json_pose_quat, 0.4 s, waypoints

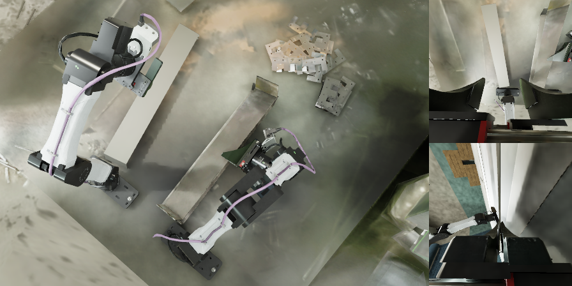R 298 -71 59, -4 94 -35, 3 -34 -94, 2. L 274 220 325, 50 2 -87, 1 -100 -2, 87. Camera 98 -190 1333, 16 13 -98, 63 -78 0
{"right": {"position": [0.298, -0.071, 0.059], "rotation": [0.572, -0.820, -0.022, 0.007], "gripper": 0.002}, "left": {"position": [0.274, 0.220, 0.325], "rotation": [0.011, -0.966, -0.004, -0.259], "gripper": 0.087}}

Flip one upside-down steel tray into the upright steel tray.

{"right": {"position": [0.293, -0.070, 0.050], "rotation": [0.570, -0.821, -0.016, 0.016], "gripper": 0.000}}
